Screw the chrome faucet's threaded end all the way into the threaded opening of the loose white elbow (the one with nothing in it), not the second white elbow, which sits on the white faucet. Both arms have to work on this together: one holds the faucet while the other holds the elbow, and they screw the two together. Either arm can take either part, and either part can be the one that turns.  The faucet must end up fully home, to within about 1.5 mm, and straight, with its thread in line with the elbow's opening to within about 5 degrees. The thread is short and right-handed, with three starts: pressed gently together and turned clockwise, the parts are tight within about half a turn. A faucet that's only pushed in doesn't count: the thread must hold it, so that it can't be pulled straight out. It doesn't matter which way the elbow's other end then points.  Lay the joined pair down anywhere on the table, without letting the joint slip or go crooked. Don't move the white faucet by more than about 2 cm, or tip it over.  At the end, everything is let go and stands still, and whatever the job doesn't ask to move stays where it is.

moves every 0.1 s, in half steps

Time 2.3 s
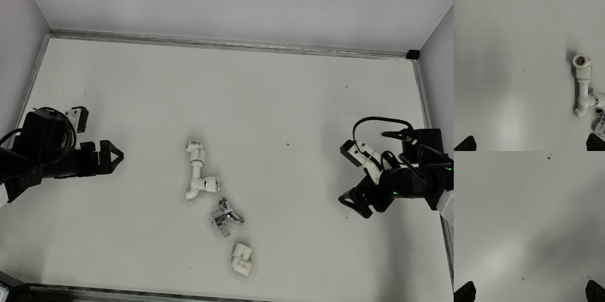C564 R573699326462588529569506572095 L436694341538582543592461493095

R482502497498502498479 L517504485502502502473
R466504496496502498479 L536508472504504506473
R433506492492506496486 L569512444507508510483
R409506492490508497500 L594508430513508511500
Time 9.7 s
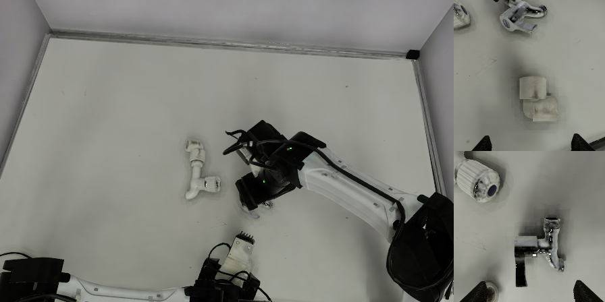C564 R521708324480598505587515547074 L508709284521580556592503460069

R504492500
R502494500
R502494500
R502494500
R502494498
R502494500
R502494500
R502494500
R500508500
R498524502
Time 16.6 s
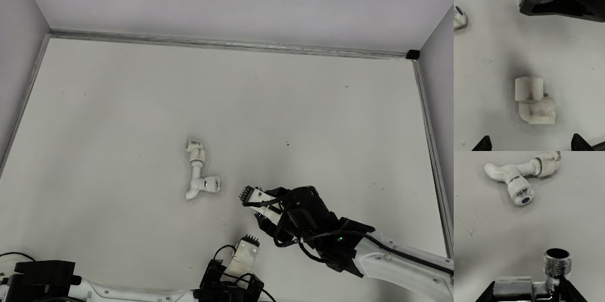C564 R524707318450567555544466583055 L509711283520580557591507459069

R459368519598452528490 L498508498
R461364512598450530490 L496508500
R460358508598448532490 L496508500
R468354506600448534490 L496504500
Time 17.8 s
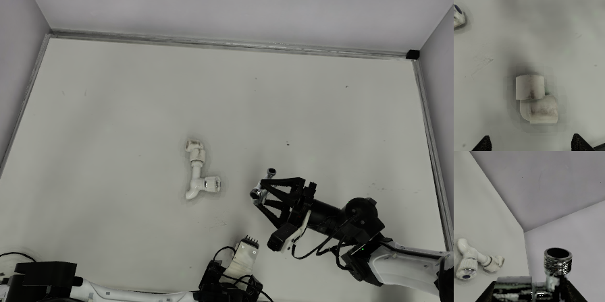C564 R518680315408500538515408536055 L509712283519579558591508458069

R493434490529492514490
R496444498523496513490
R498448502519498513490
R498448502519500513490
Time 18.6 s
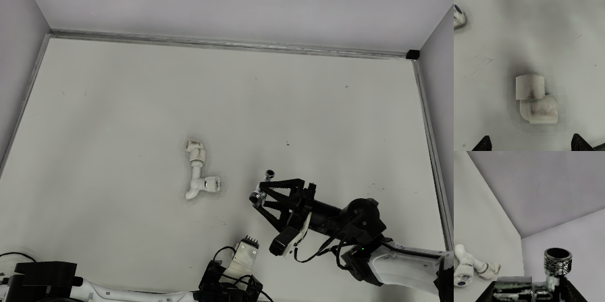C564 R518678314406498535515407534055 L509712283519579558591508458069

R498448506517502513490
R498450506517502513490
R498450506517502513490
R498450506517502513490
R498450506517502513490
R498450506517502513490
R498454506515502511490
R498460506513502509490
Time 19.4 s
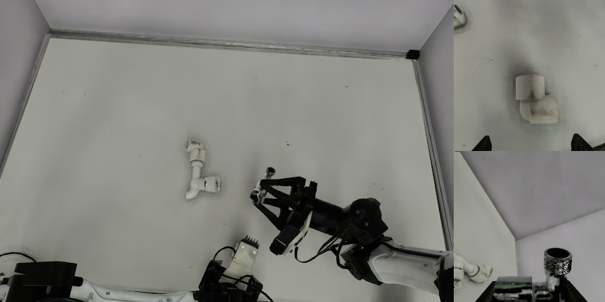C564 R518675314406493534518406529055 L509712283519579558591508458069

R500474504508502505490
R502482502504502504490
R502486502
R502486502
R502486502
R502486502
R502486502
R502486502 L506512508500498498500
R500486502 L513526515500494498500
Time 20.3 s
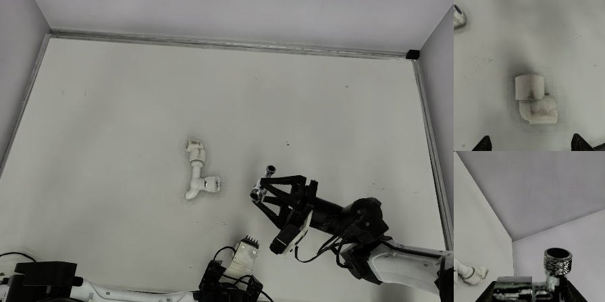C564 R518674314406492534519406528055 L509712283520579558591508458069

R500488502 L517540521500494500500
R500490502 L517550523500494502500
R500490502 L518554525500494502500
R500492502 L518540525500494498500
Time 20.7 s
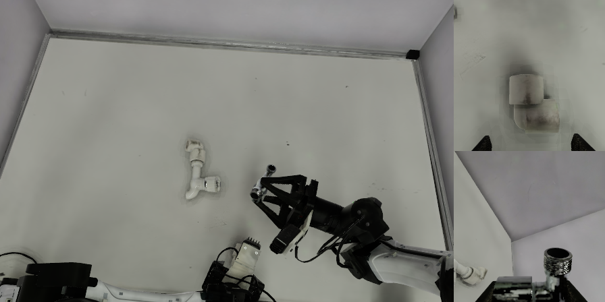C564 R518673314407491535519406528055 L510718284518580558591509459069

R500492502 L519528523500494496500
R500492502 L517524519
R500492502 L513528519
R500492502 L511530519
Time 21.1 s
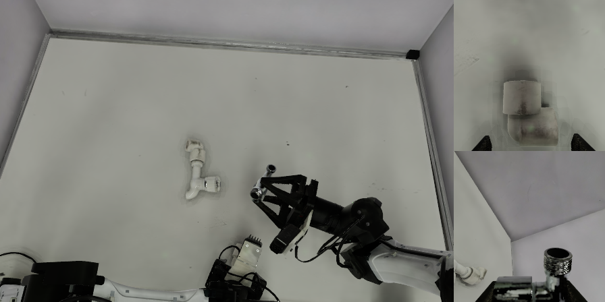C564 R518673314407491535519406527055 L512720285519579558592507460069

R500492502 L509528519
R500494500 L507528518
R500494500 L505528518
R502494500 L503526516
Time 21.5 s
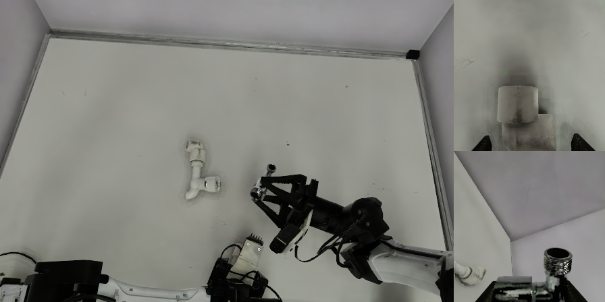C564 R518673314407491535519406527055 L513721286520579558592506460069

R500494500 L501524516
R500494500 L499524514
L497522514
L497522512
L497522512
L497522512
L497522512
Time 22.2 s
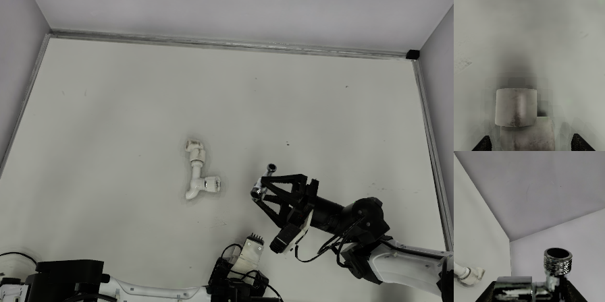C564 R518672314407490535520406527055 L513722287520579558592506460069

L497522512
L497522512
L497518512
L500510508
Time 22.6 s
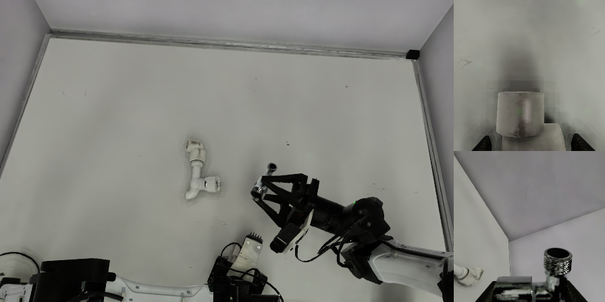C564 R518672314407490535520406526055 L512725288517579558592508462069

hold
L504496498
L504496498
L504496498
L504496498
L504496498
L504496498
L504496498
L504496498
L504496498
L504496498
L504496498
L504496498
L504496498498502500460
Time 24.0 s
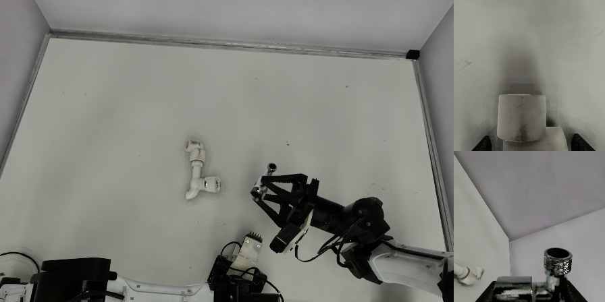C564 R518672315407490535520406527055 L512725288517579559592508462061

L504496498498502500460
L504496498498502500460
L504496498498500498460
L504496498498500498460
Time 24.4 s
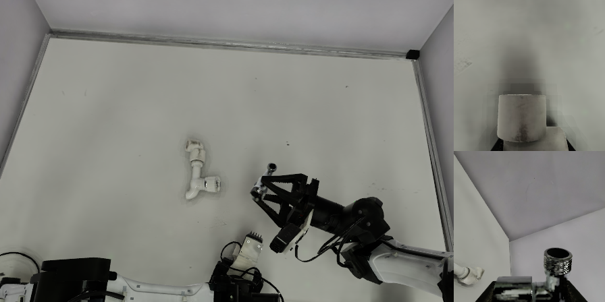C564 R518672315407490535520406527055 L512725288517579559592509461043

L504496498498500498460
L502480494
L500464492
L491422477491498485490
L484380463482496471490
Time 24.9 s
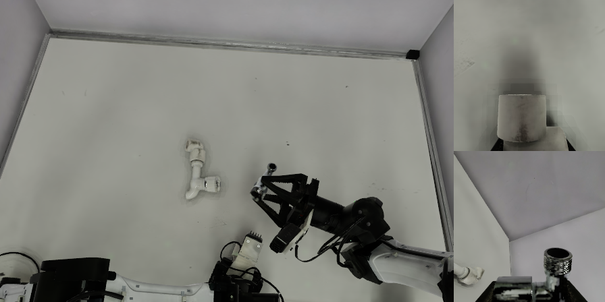C564 R518672315407490535520406527055 L511723288517580558592508461043

L475344449471494454490
L469326446462492440490
L465338446456492433490
L467360446452492429490
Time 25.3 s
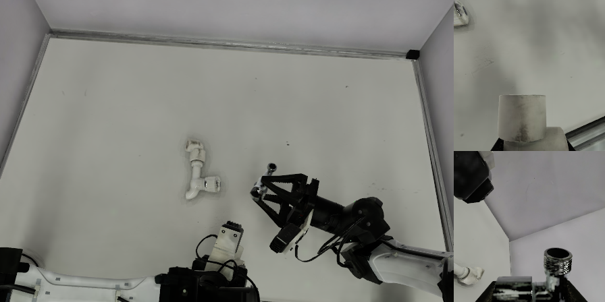C564 R518672315407490535520406527055 L506699283537580548591479466043

L471380454449492427490
L477382459447492423490
L482382471445492417490
L485378485443492413490
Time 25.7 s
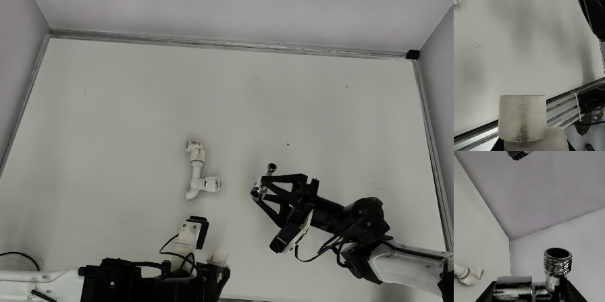C564 R518672315407490535520406527055 L499684279560573533580444478043

L488380499440492410490
L492382504440494408490
R492500498502500502490 L499390512442496407490
R482500495 L501392518444498407490
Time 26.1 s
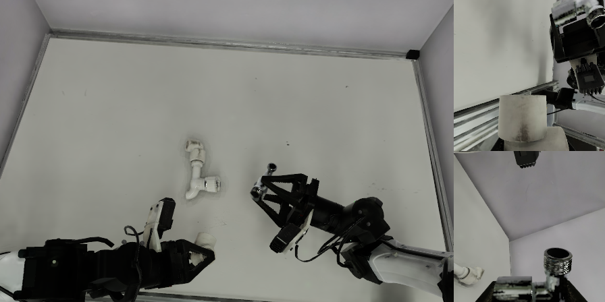C564 R518672315407490536520406527055 L494672284581554524555416502043

R453496493508500505490 L508398526446500407490
R425494491510500507490 L508402530448502405490
R419494487513500509490 L514410525457504413490
R431490486515504509490 L515414519463508420490
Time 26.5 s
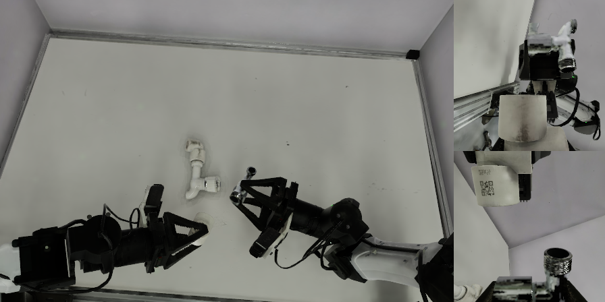C564 R507672312406488532521405525055 L493668292593530523524406526043

R461484488515506509490 L518418505476510433490
R477482491513508509490 L518430499483510447490
R492486496510506507490 L511446489492512462490
R496492498506504506490 L507456486494510472490
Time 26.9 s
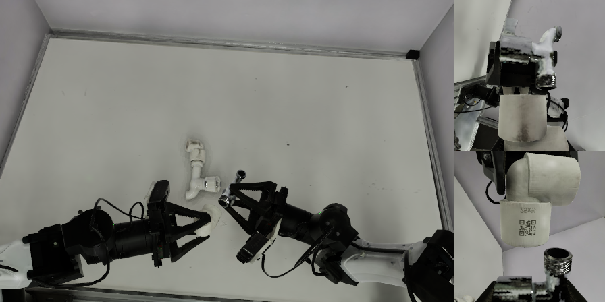C564 R503671311407484534524405520055 L496663294597514521506406534043

R498496500504502504490 L501462486499510478490
L501470486499508482490
L501476486499508486490
L499480486499508486490
